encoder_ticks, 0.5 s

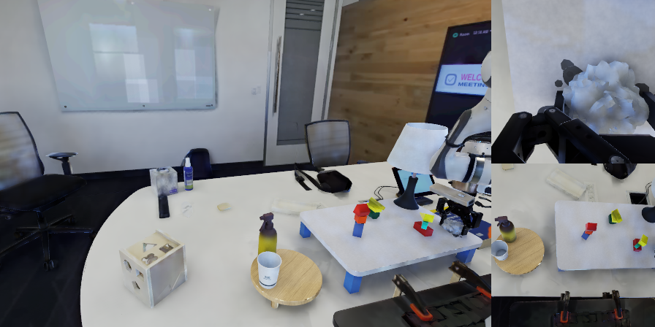R joints -36 46 -8 -111 10 155 39, 423 -420 109, -4 0 -100, 100 0 -4, 77. Camera -146 612 662, 90 -28 -34, -29 -96 3
1642,2566,1954,788,2157,3808,2488,77

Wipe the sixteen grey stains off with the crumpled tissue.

1686,2562,1951,765,2155,3823,2521,37
